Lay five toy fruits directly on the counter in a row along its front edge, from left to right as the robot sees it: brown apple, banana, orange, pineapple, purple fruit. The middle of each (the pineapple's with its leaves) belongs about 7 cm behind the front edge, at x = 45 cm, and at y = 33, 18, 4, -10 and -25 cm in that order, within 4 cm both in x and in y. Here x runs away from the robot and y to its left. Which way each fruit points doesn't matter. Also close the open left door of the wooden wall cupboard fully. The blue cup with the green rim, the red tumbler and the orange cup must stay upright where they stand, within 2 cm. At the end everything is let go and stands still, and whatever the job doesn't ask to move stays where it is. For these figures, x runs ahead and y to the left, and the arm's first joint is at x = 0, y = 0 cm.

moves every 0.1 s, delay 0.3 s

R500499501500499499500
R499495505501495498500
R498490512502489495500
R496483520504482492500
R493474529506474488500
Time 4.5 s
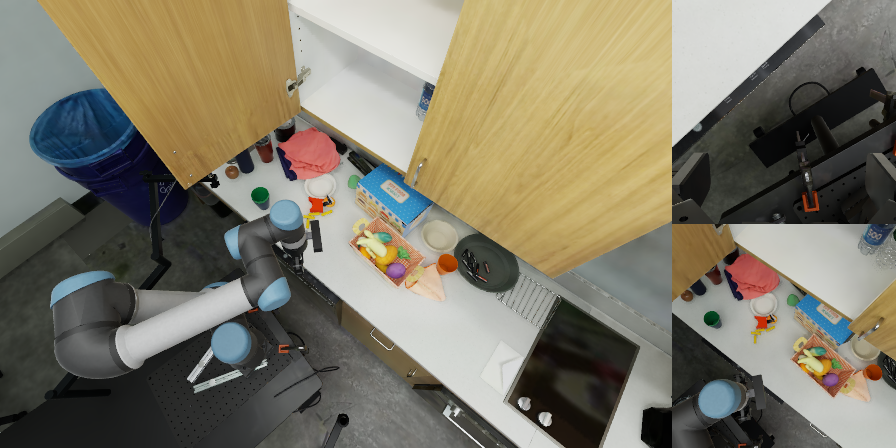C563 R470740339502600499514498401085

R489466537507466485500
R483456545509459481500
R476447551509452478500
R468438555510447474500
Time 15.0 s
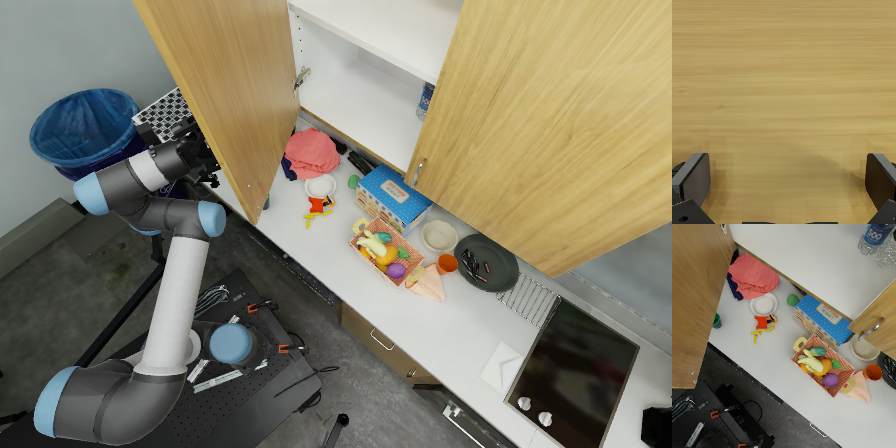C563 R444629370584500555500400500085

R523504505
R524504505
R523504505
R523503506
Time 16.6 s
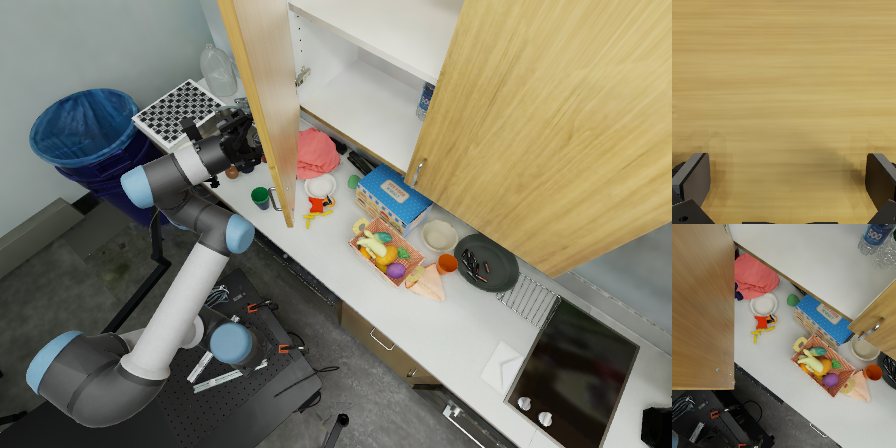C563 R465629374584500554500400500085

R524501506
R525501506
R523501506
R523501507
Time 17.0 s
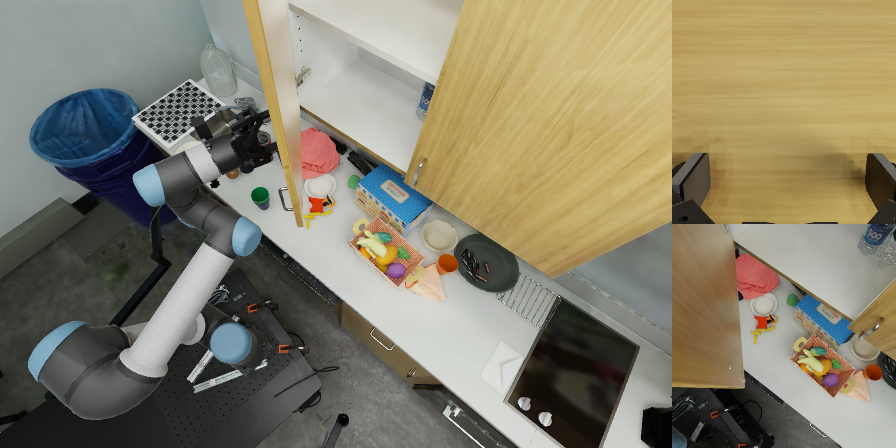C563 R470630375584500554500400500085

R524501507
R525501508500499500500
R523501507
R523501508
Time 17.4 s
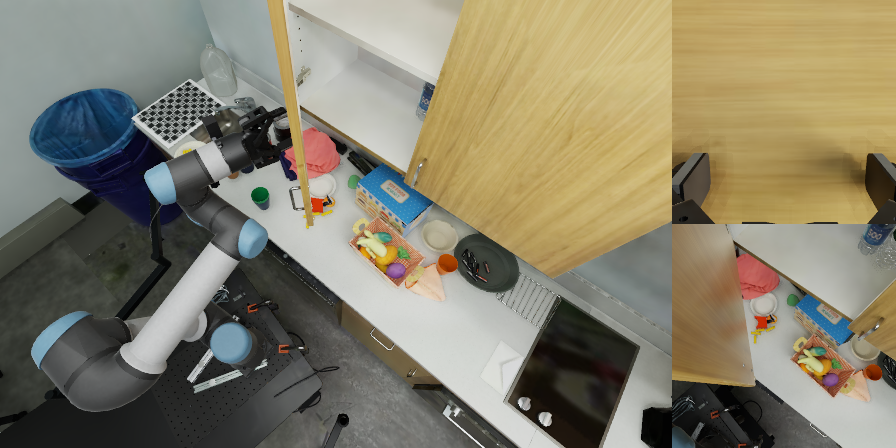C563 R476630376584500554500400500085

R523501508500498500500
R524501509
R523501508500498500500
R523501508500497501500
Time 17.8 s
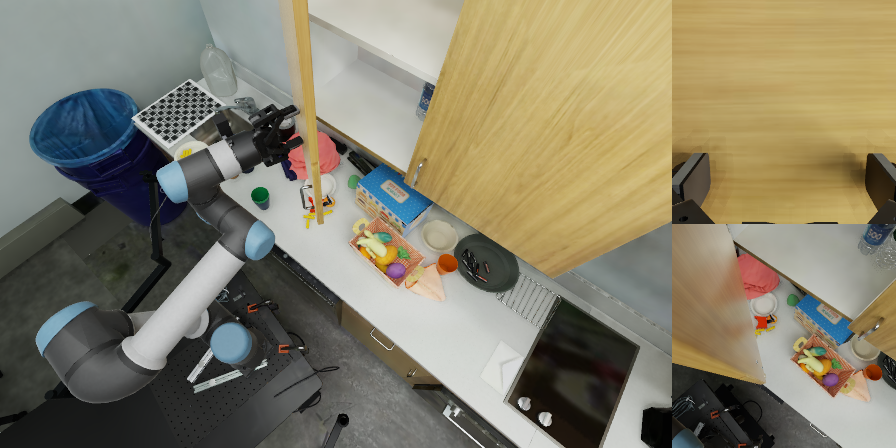C563 R481630378584500555500400500085

R524502508500497501500
R524502509500497501500
R523502508500497501500
R523502509500497500500
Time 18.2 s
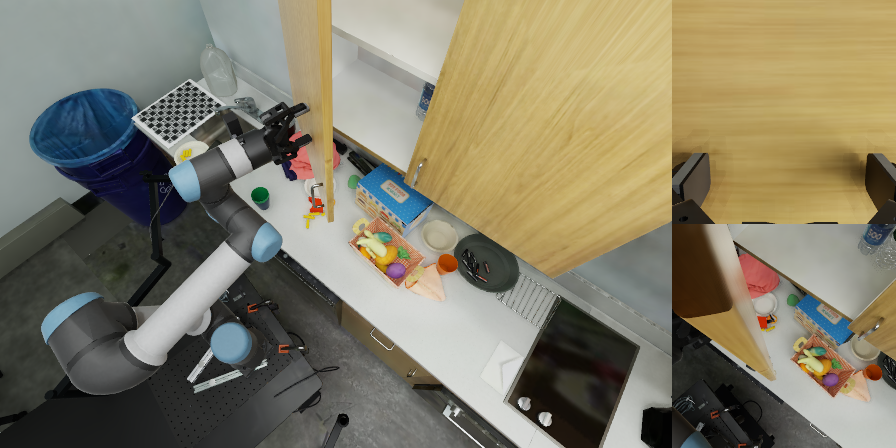C563 R486629379582500557500400500085

R524501509500497500500
R524501509500496500500
R523501508500497500500
R523501508500496500500
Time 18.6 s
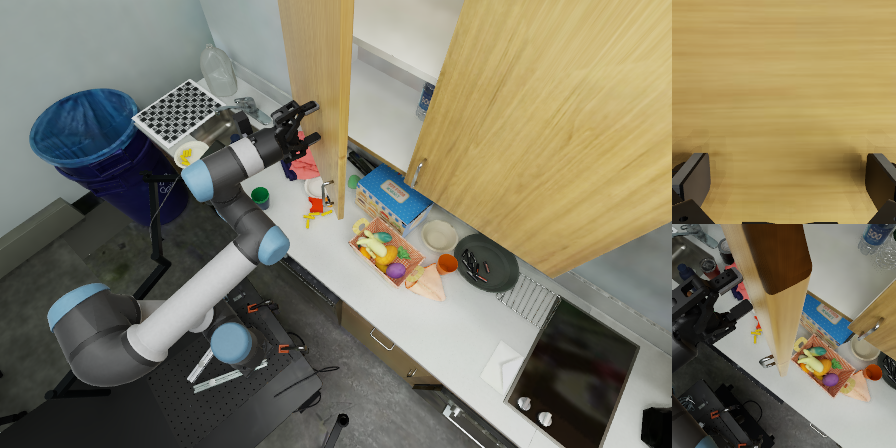C563 R491630381581500559500400500085

R523501509500496501500
R524501509500496501500
R523502509500497501500
R523502509500497500500
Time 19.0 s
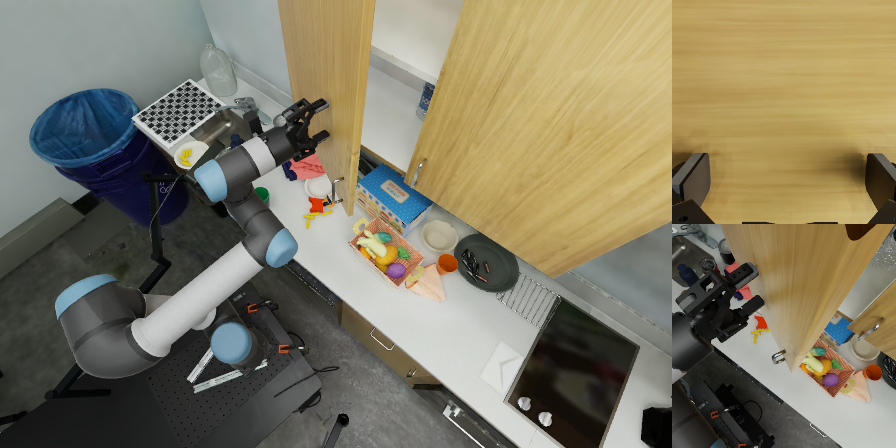C563 R496630383579500561500400500085

R523502510500496500500
R524502510500496500500
R522501510500496500500
R523501510500496501500
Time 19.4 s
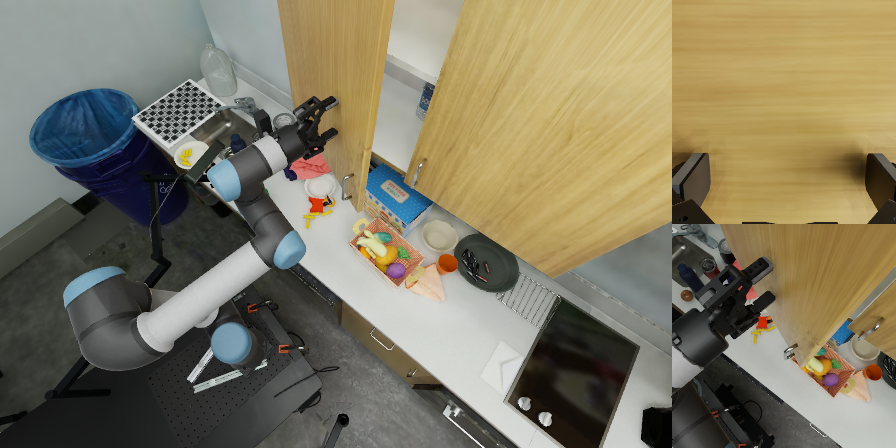C563 R501630385577500564500400500085

R523501511500496501500
R523501511500496501500
R522502511500497500500
R522502511500497500500
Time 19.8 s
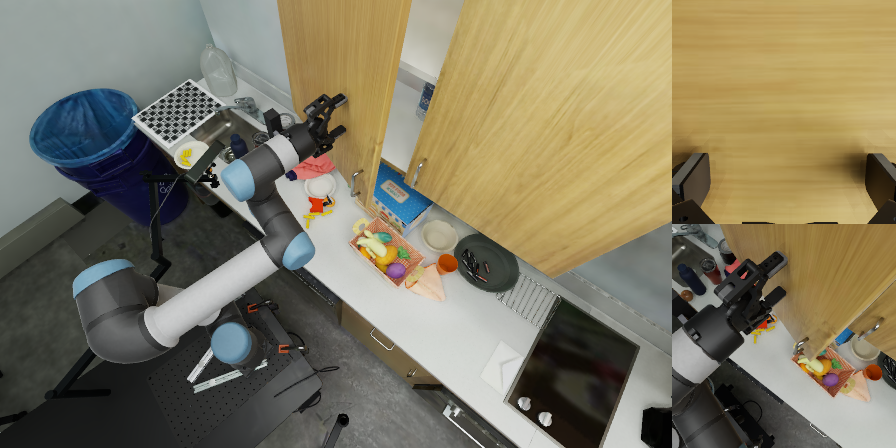C563 R506630387574500567500400500085

R522502512500497500500
R523502513500496500500
R521502512500497501500
R521502513500497501500
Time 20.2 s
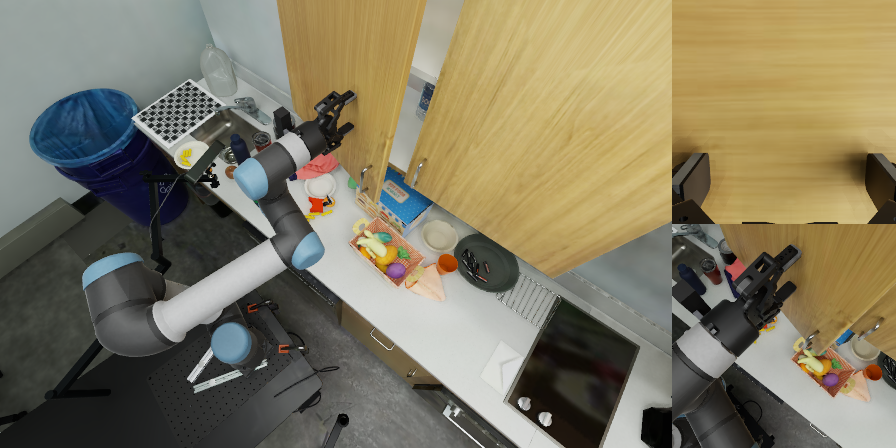C563 R510630389573500569500400500085

R521502513500497501500
R521501514500497500500
R520501513500497500500
R519501513500497500500
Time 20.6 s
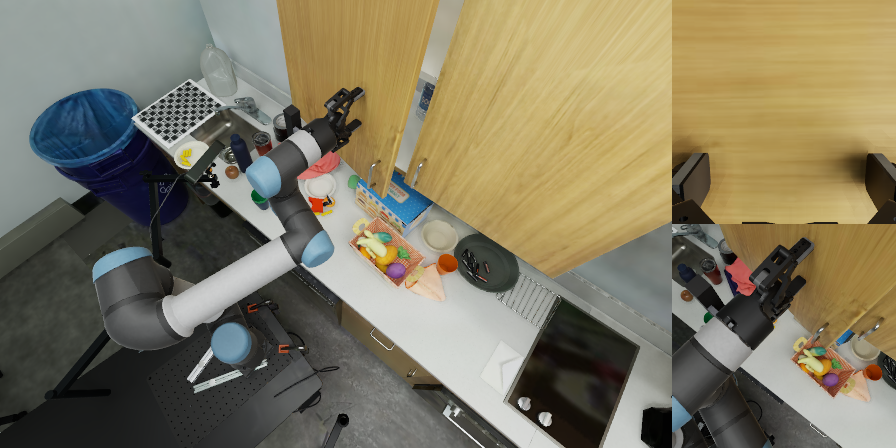C563 R515630393570500571500400500085

R518502512
R516502511500497501500
R515502510
R514502509
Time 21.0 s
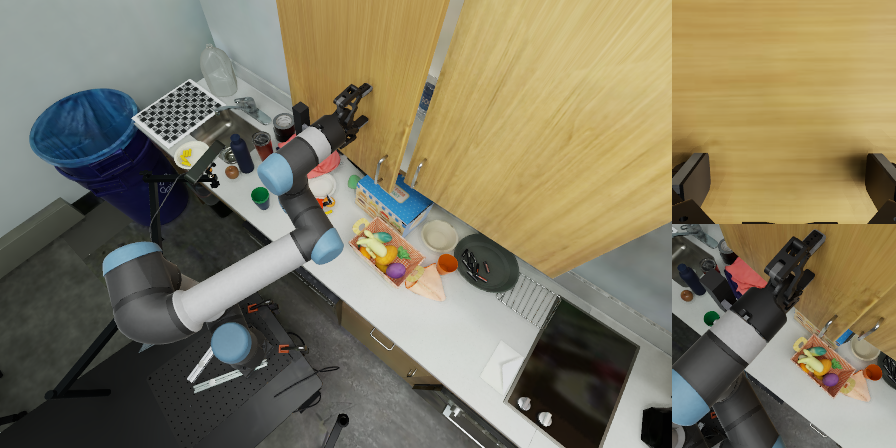C563 R519630396568500573500400500085

R513502509
R512502507500499500500
R511502507
R510502506500498500500
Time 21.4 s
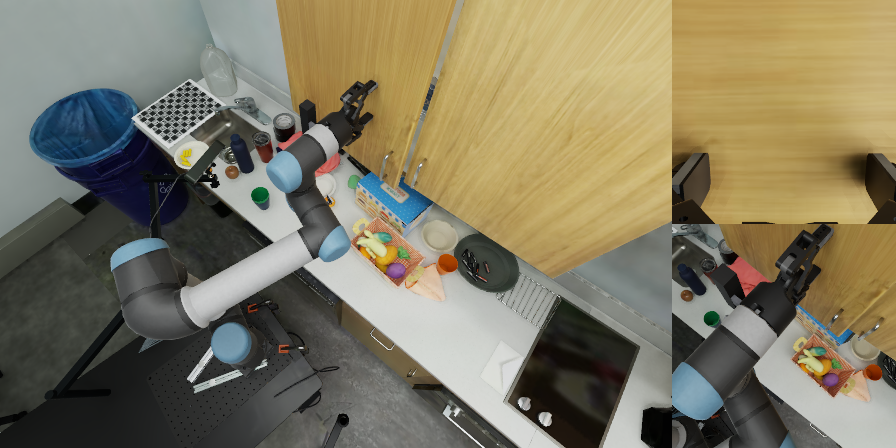C563 R522630398567500574500400500085

R509502506
R509502505
R509502505
R508502504
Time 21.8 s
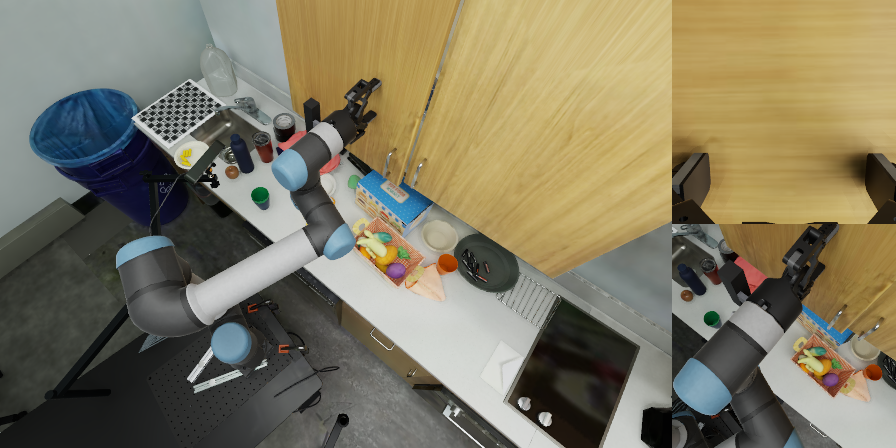C563 R524630400566500575500400500085

R508502504
R507502503
R507502503
R506502503500499501500
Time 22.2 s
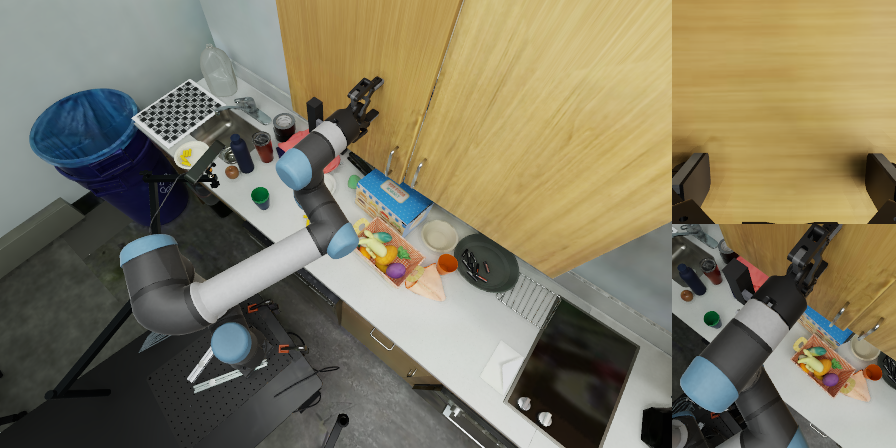C563 R525630401565500576500400500085

R506502503
R506502503
R507503503
R507503503
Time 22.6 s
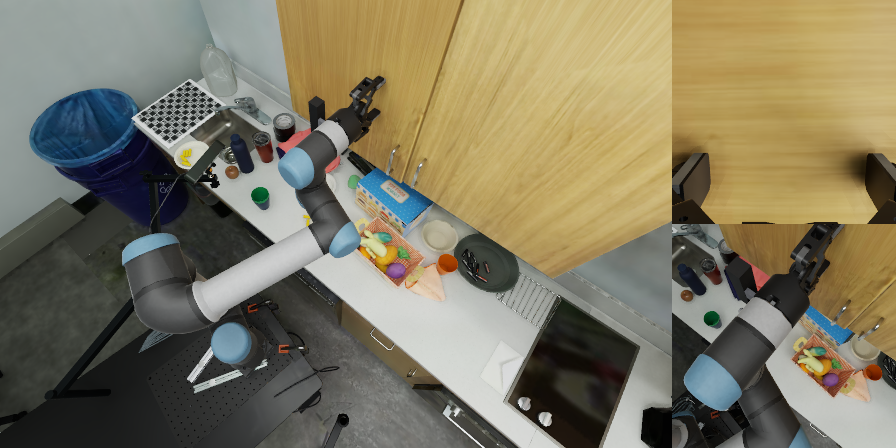C563 R526630402565500576500400500085

R507503503
R507503503
R506502503
R506502503
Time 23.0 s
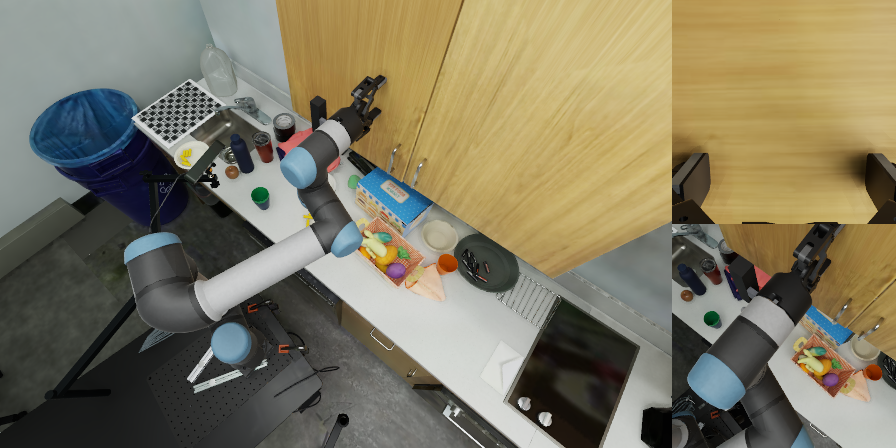C563 R527629402564500577500400500085

R505502502
R505503502
R504503501
R504503501
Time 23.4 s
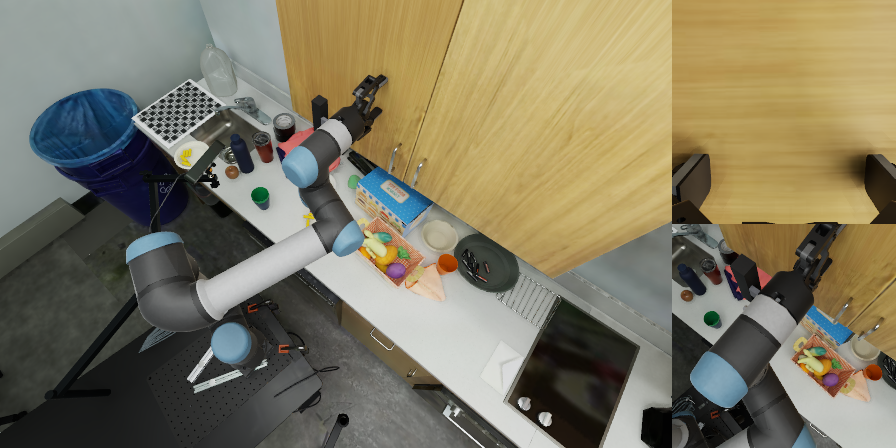C563 R527629403564500577500400500085

R504503501
R503503501
R503503501
R502503500
R502503500
R502503500
R502503500
R502503500
R502503500
R502503500
R502503500
R502503500
R502503500
R501505497498500501500
R499513488495502503500
R495526474489505505500
R488542457482508509500
R480560441476511512500
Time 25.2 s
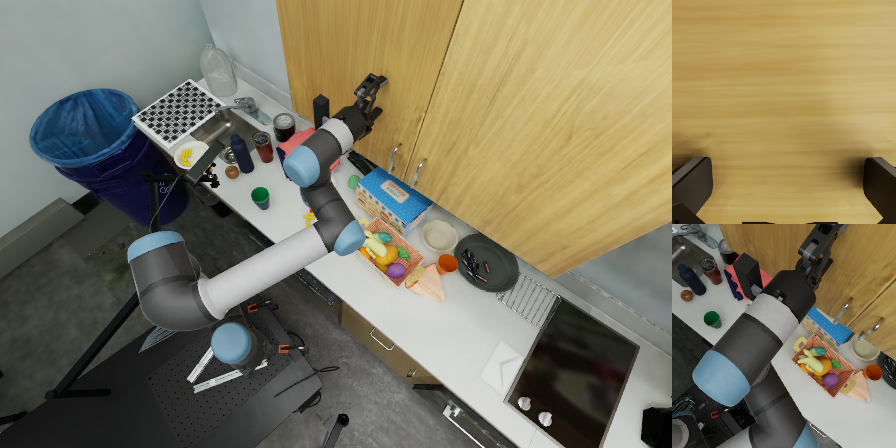C563 R528630403564500577501400500085

R469578426470512514500
R459593416466511516500
R464576432473508513500
R457583430472507514500
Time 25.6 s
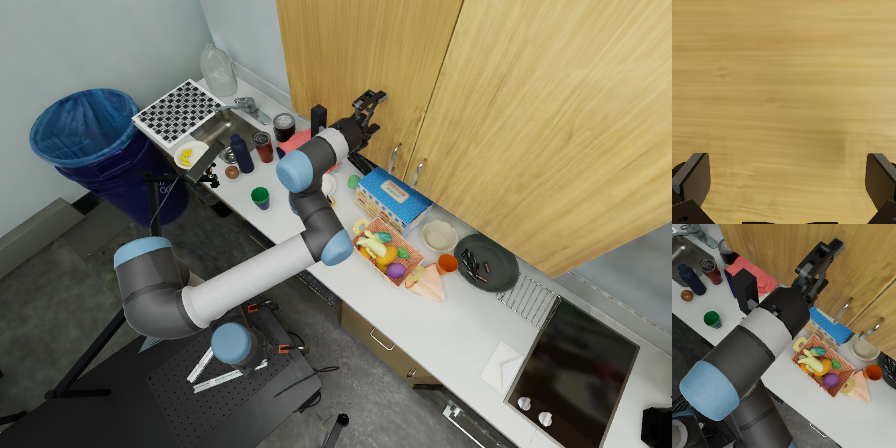C563 R526639395568514572508401512085

R452586430472506514500
R448589429472505515500
R449584434474504514500
R457568448480502511500
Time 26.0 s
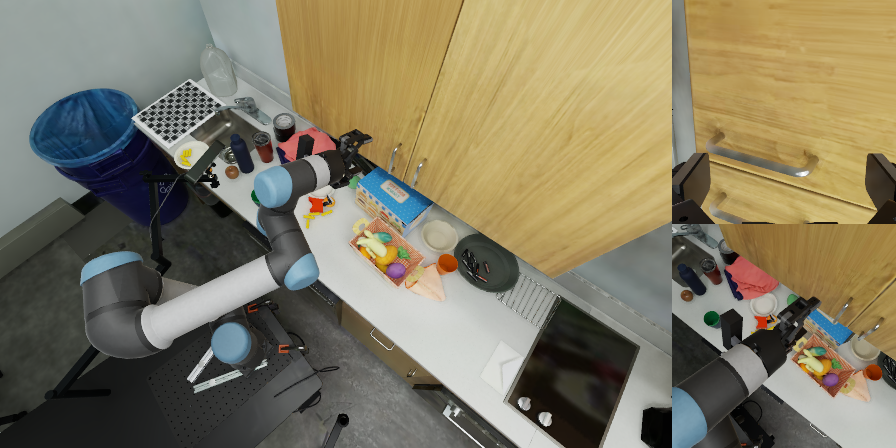C563 R517659377570540559523409535085

R470546465487501508500
R481527479492500504500
R489514489496500502500
R494506494
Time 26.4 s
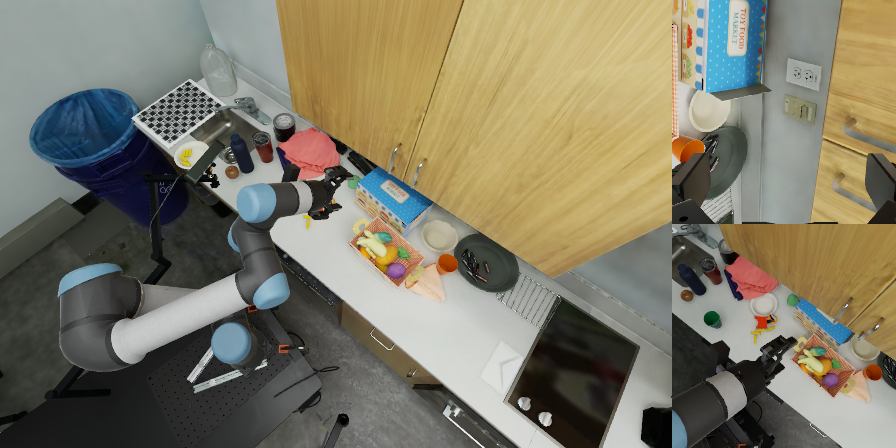C563 R506679363566559546535422551085

R496502497
R497500498
R498500499
hold
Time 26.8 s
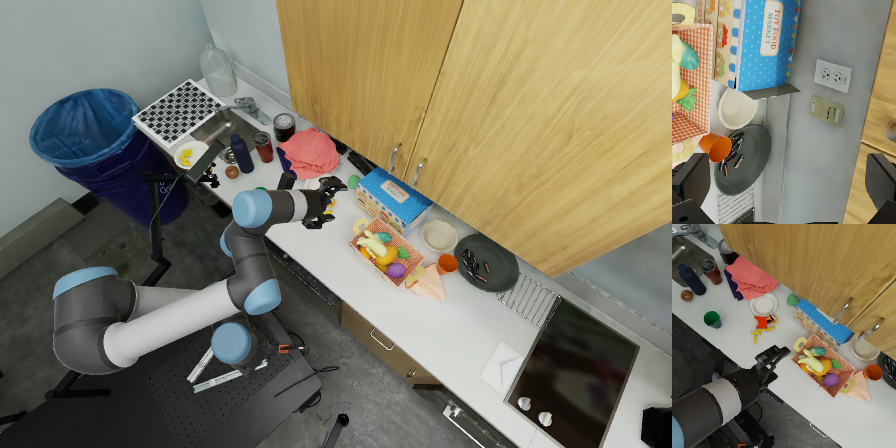C563 R502684359564564543537425555085

hold
hold
hold
hold
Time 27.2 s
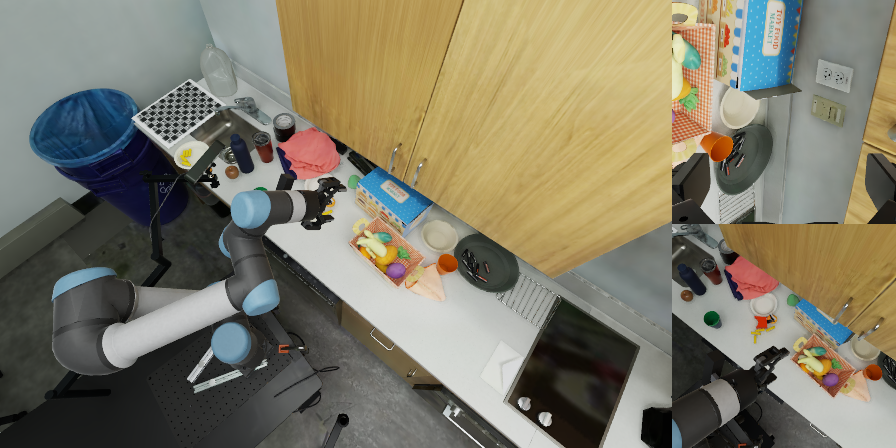C563 R502684359564564543537425555085

R506505502499500501500
R520522506497500505500
R540548513493501511500
R561580519489501518500
R578613523484501524500
R564596519487501521500
R568619519484500524500
R548589514488500518500
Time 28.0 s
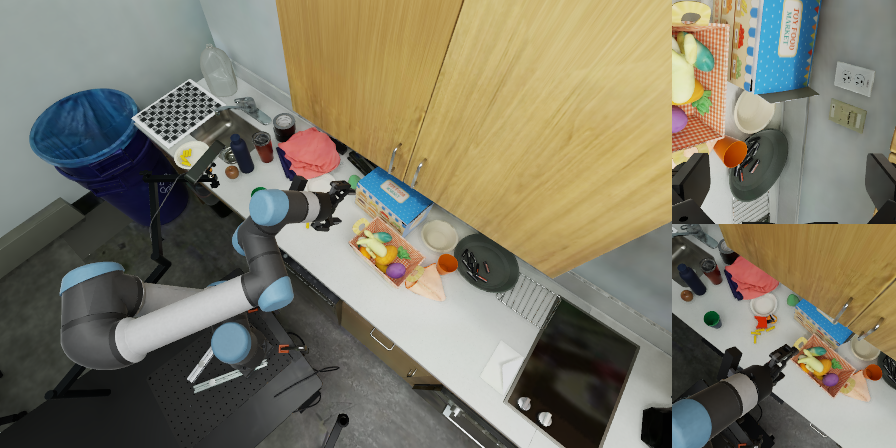C563 R510694361559570540543431558085

R551614513486500522500
R550635512484500525500
R540612509487500520500
R536626507485499522500
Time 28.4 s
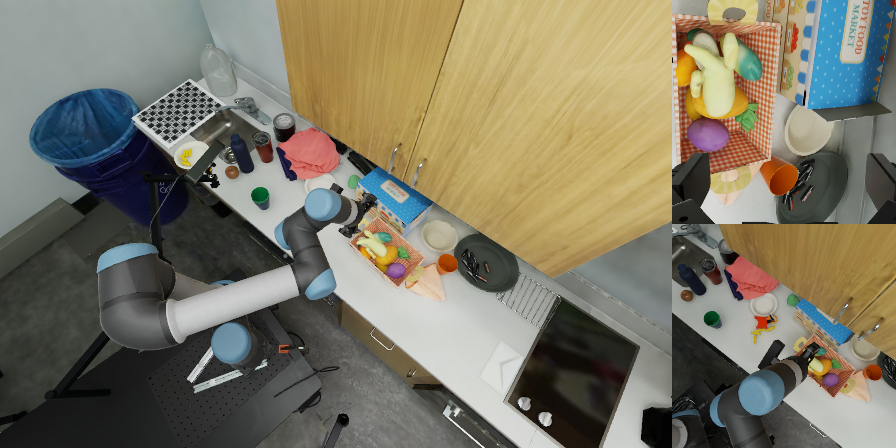C563 R524717365546583531554446565085

R529627503485499522500
R520600502489499517500
R515594500489498516500
R509572500492499513500
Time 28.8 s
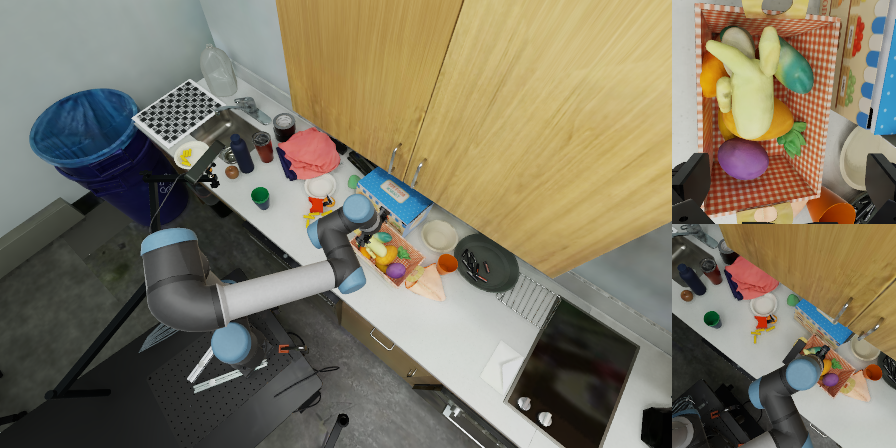C563 R536749367527594520563467570085

R506550500494499509500
R503531500497499506500
R502517501498499503500
R501508501
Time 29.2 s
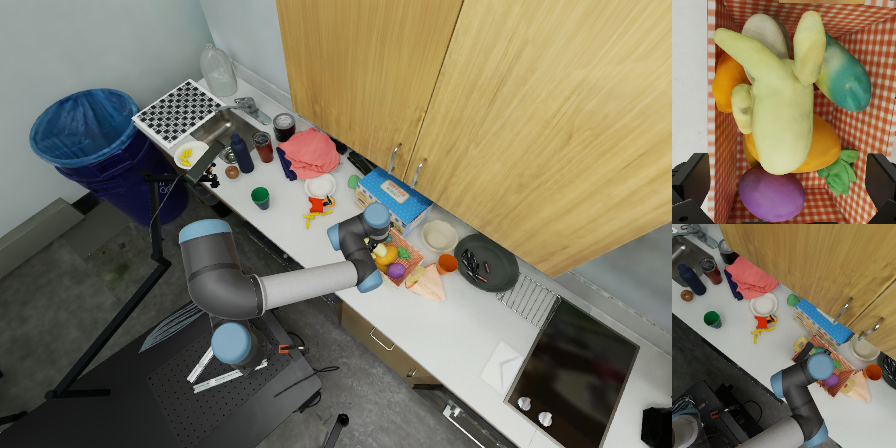C563 R540771367515598513566481573085

R501504501
R501501501
hold
hold
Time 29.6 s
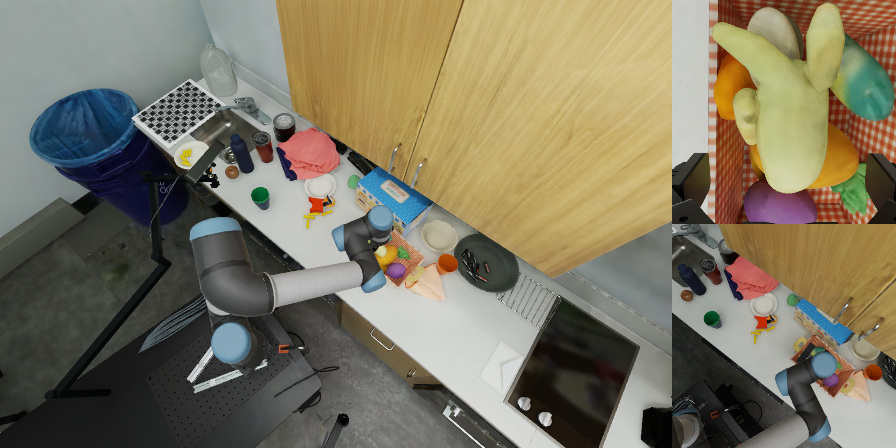C563 R541778366510599510566486574085

hold
hold
hold
hold
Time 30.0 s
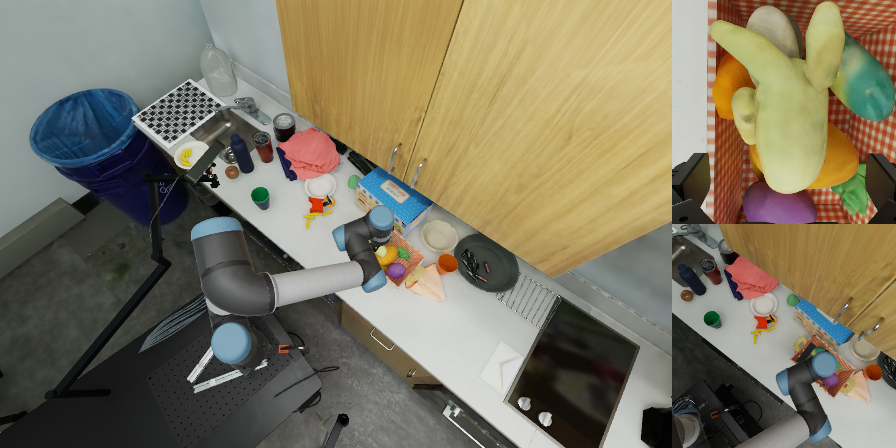C563 R541778367510599510566486574085

R500506501500501500490
R501512501500501500490
R501518501500501500490
R501519501
R501521501
R501523501
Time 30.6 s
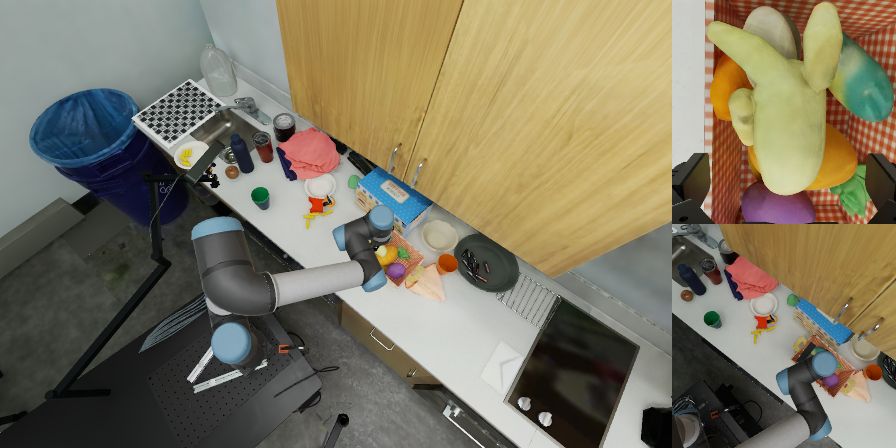C563 R541779367510599510566486574081

R501524501
R500522501
R500520501
R500518501
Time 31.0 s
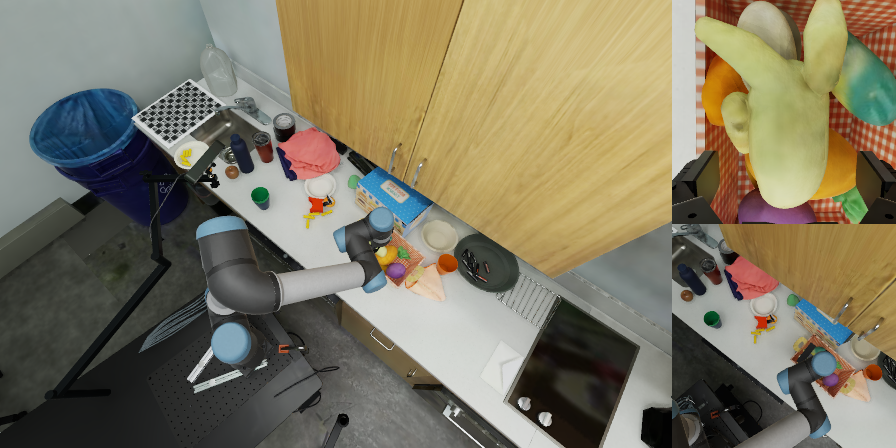C563 R542783367510599510566486574075

R499514500
R499511500
R499508500
R499506500
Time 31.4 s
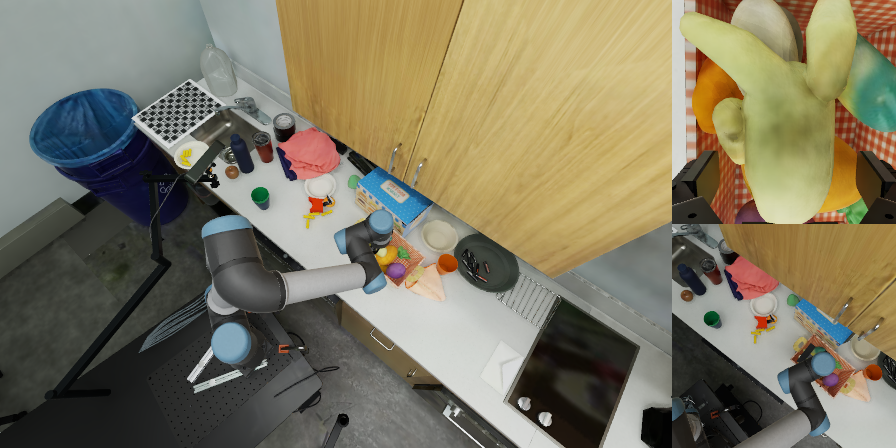C563 R542788368510599510566486574075

R499505499
R499505499
R499504499500500500460
R499502499500500500460
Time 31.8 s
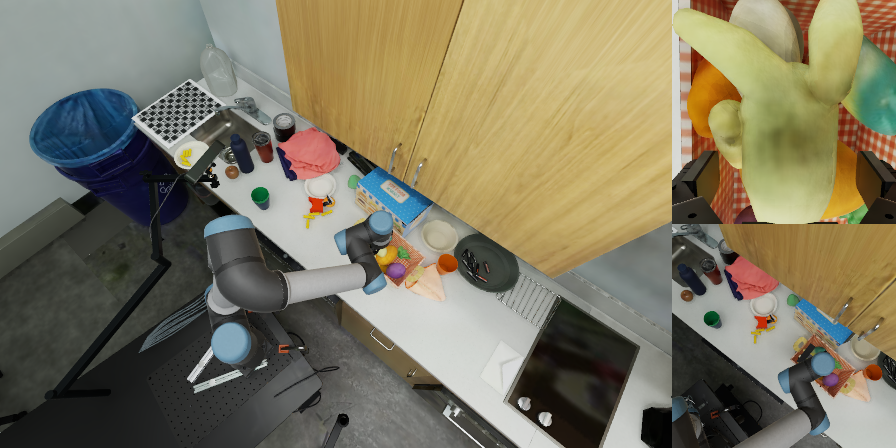C563 R543789368510599510566486574075

R499501499500500500460
hold
R499500499500500500460
R500499500500500500460
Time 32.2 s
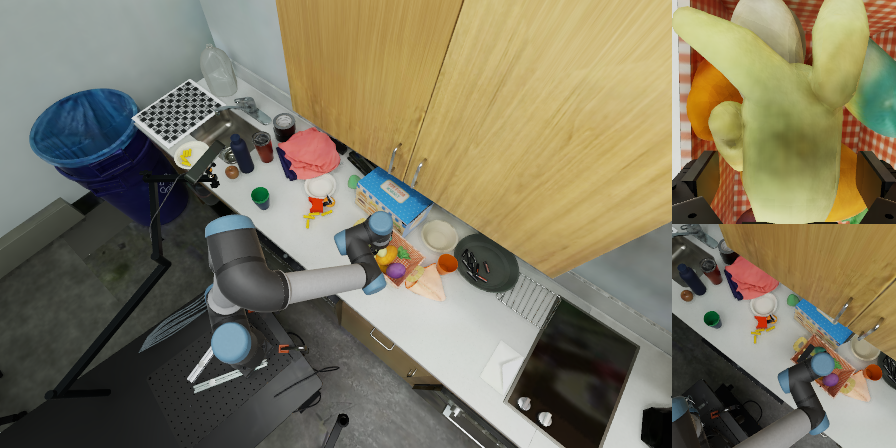C563 R542791368510599510566486574069

R500499500500500500464
R500499500500500500464
R500497500500500500464
R500494500
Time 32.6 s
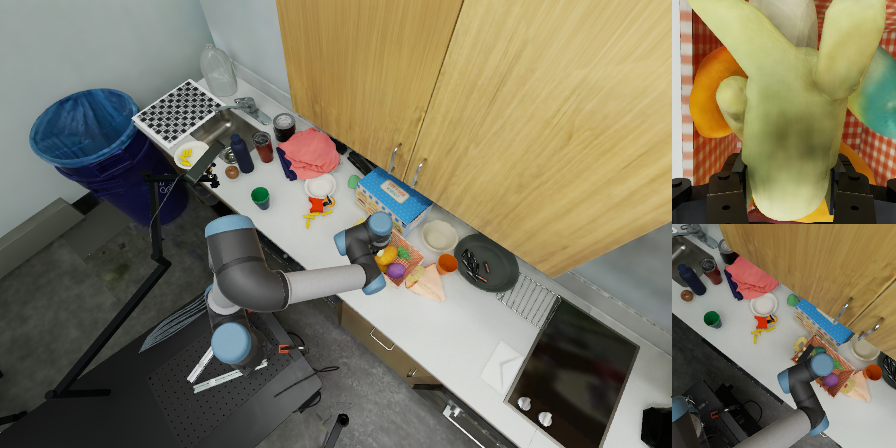C563 R542791368510599510566486574036

R500488500
R501482500
R501477500
R502474501
R502473501
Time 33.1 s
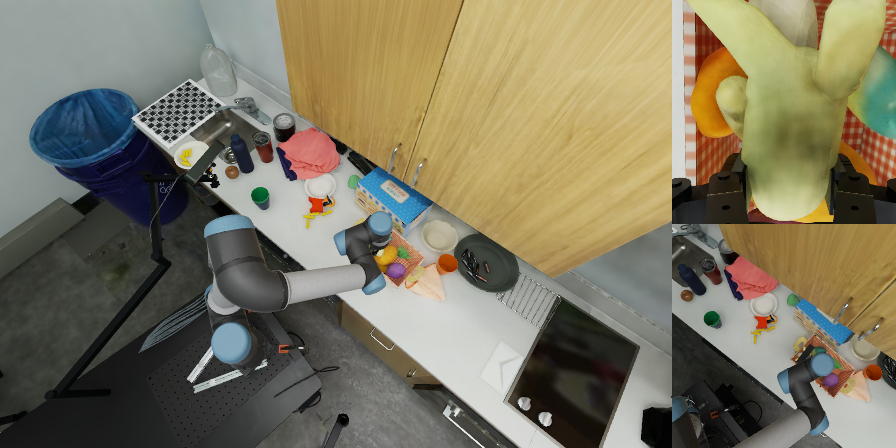C563 R542790368509599510566487574036

R502472501
R502472501
R502474501
R502474501
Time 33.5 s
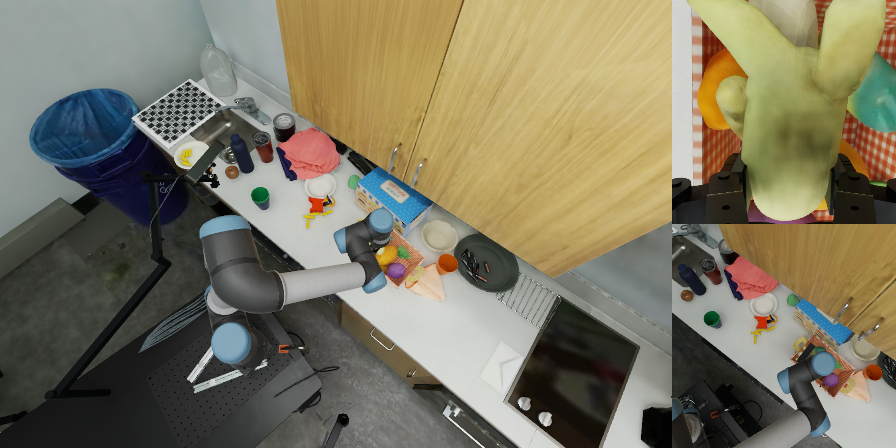C563 R542785368509599509566487574036

R502474501
R502473501
R502472500
R502471500
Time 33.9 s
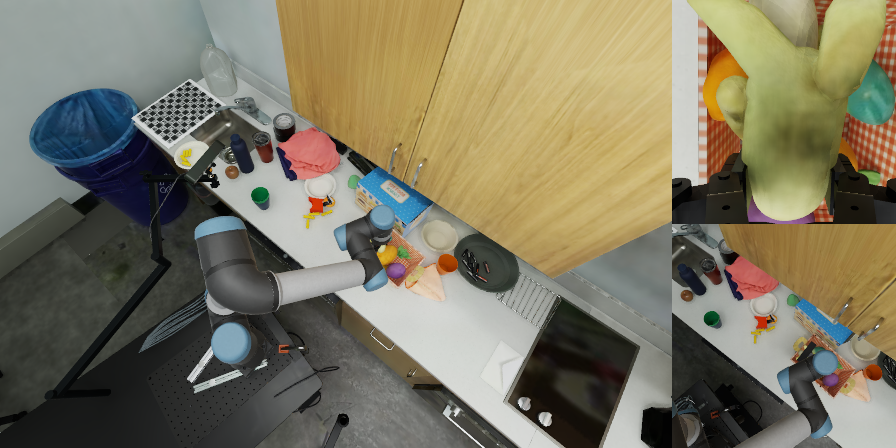C563 R542780368509599509566487574036

R502471500
R502471501
R502474501
R502480501
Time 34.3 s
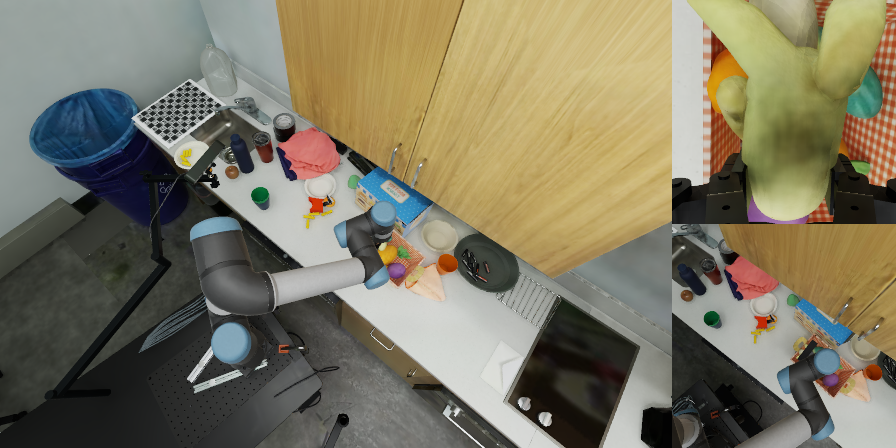C563 R542775368509599509566487574036

R501486500
R501490500
R501493500
R502495500
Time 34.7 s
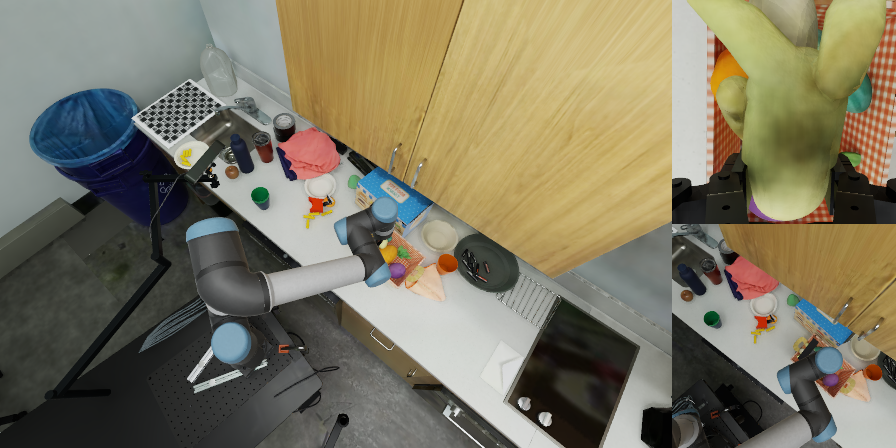C563 R542769368509599509566487574036

R502495501
R502496501
R501497500
hold
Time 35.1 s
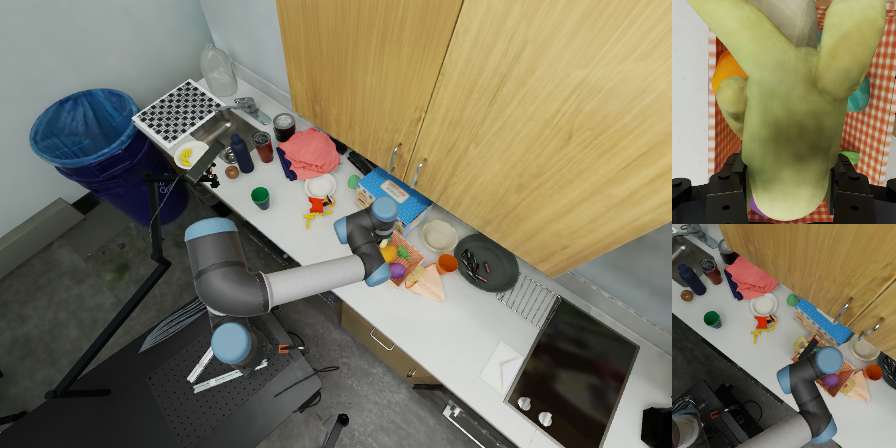C563 R542768368509599509566487574036

hold
hold
hold
hold
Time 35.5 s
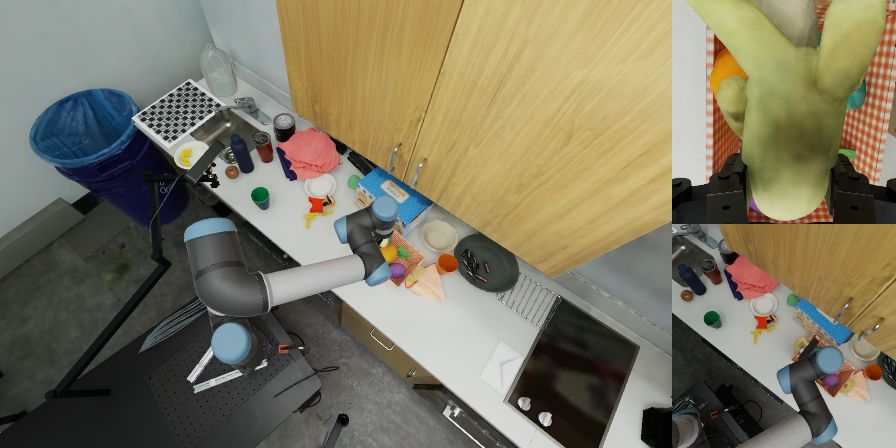C563 R542767368510599510566486574036

R492504506499497501490
R468512521496487501490
R433523541491473503490
R392535558485457504490
R403531550487462503490
R376536553483452504490
R405527537487463503490
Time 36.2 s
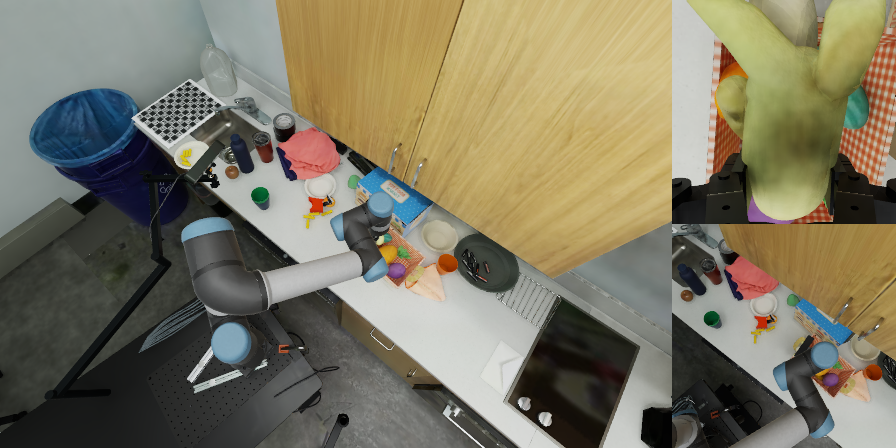C563 R539768371509599509562488577036

R381532536483454503490
R365535530481447503490
R388529522484456503490
R381529515483452502490
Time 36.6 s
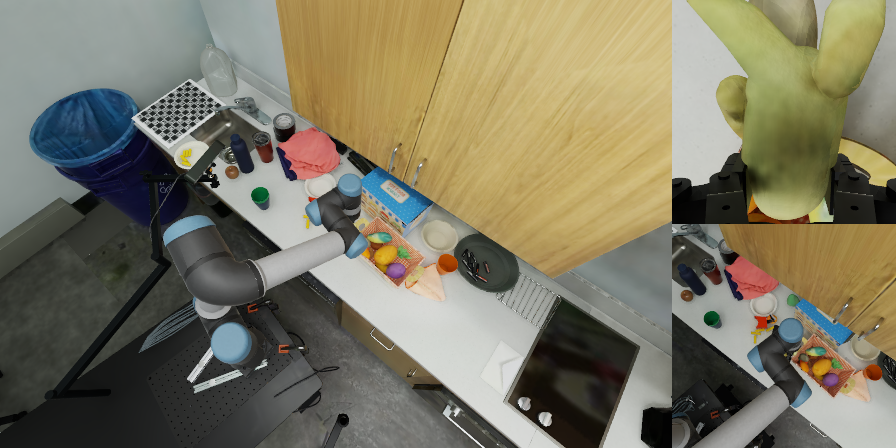C563 R511776386504600498528501596035

R391526507484456502490
R408521503486462502490
R434516500490473501490
R459510498494483501490
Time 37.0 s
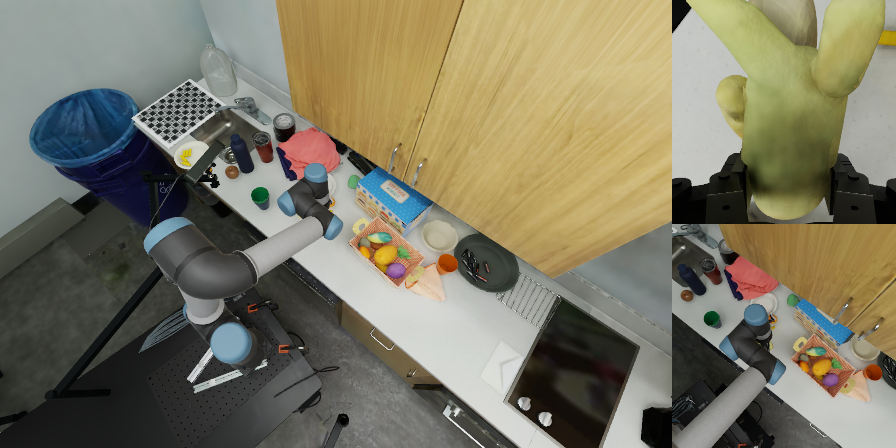C563 R483783393505599485489515598035

R477506498496491501490
R488504498498495500490
R493503498
R496503498
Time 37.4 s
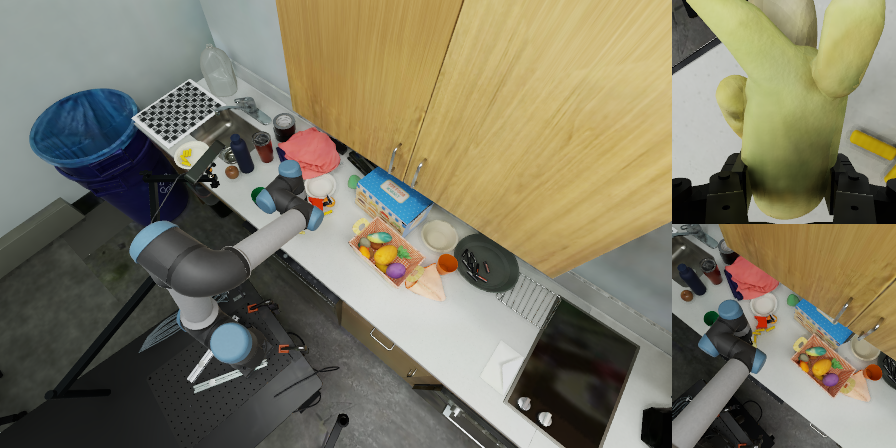C563 R466787395508597478465523591035

R497502499
R498501499
hold
hold
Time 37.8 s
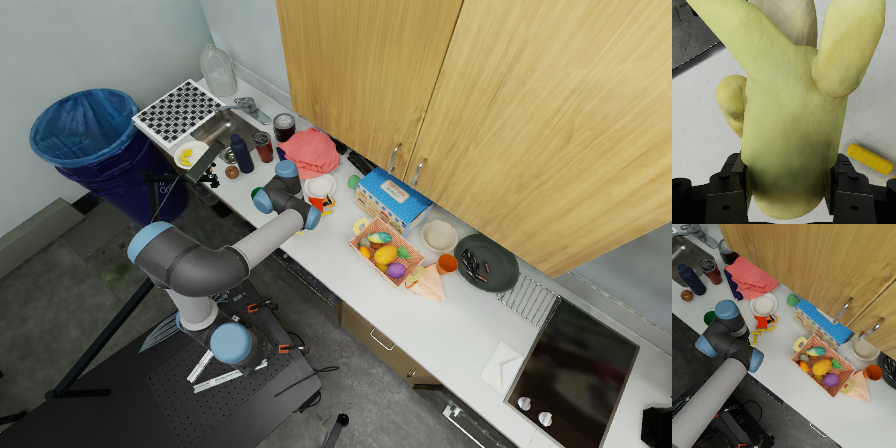C563 R464788394509597477462524589035

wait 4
R501506501
R501512501
R501518501
R501523500
R501525500
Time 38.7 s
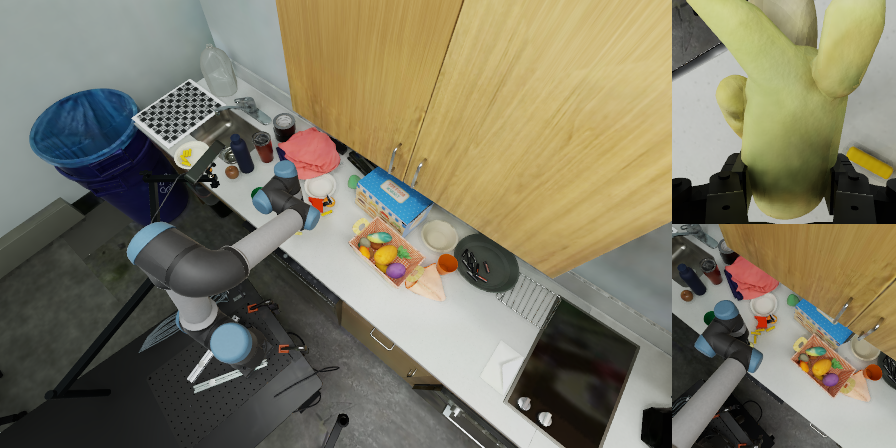C563 R463788394509597477462524589035

R501527499
R501527499
R500523499
R500523499500501501490
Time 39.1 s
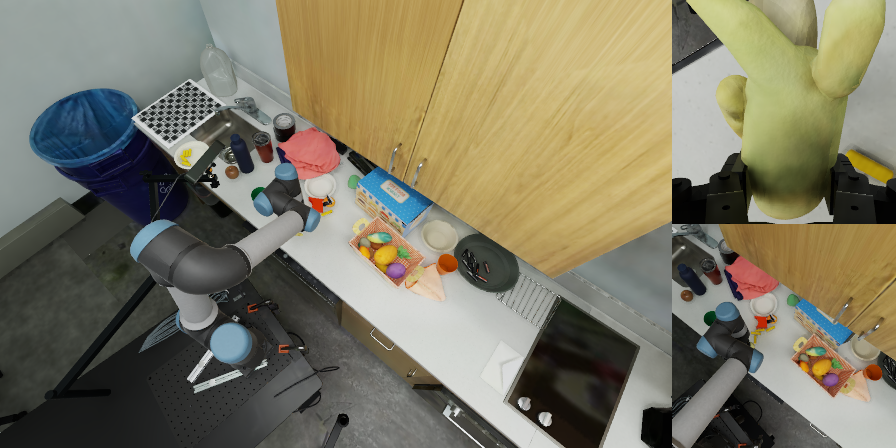C563 R463791395510597478462524589035

R500524499
R500525499
R500527499
R501527499
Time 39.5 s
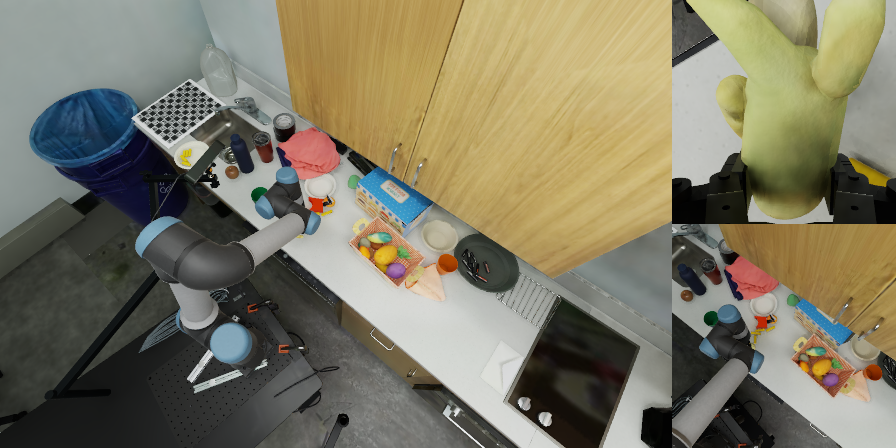C563 R463797395509597478462524589035

R501528499
R501528499
R500523499
R500520499
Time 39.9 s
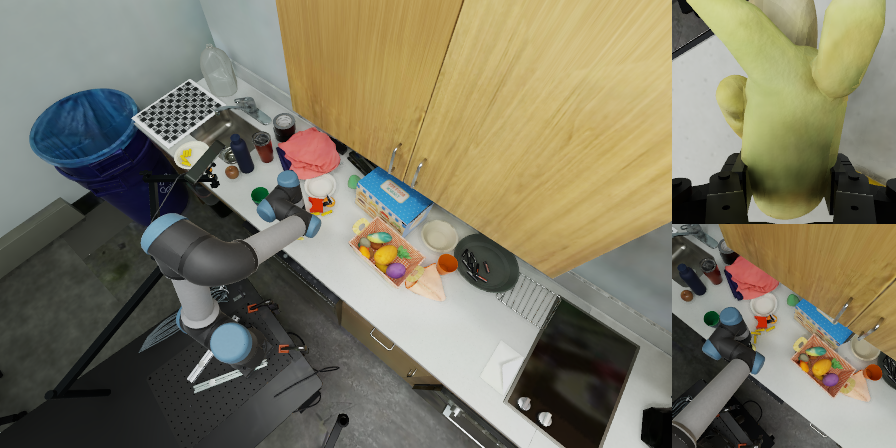C563 R463802395509597478462523590035

R500517499
R500514499
R500512499
R500509498499500501527
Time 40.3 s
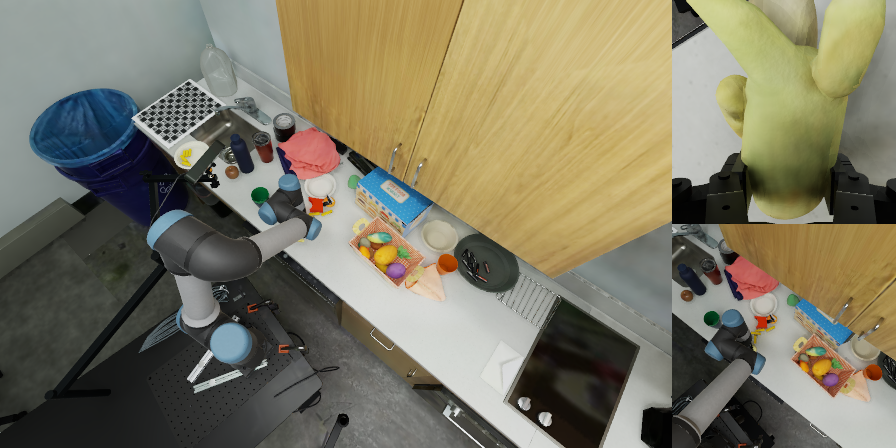C563 R464807395509597478462523590035

R500508498499500501527
R500506498499500501527
R500506498499500500527
R500503499499500500523
